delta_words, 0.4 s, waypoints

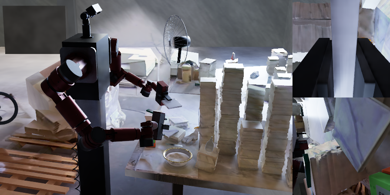R 95 795 1695, 35 43 83, -15 90 -41, 77. L 150 763 2035, 43 17 -89, -8 98 15, 10. Camera 916, 0 34 94, 100 0 0

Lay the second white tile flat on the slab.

R right 9 down 11 near 2 tipnear 1 ccw 4 tipleft 1 close 1 L right 21 down 45 away 49 tipaway 3 cw 4 tipleft 1 close 10
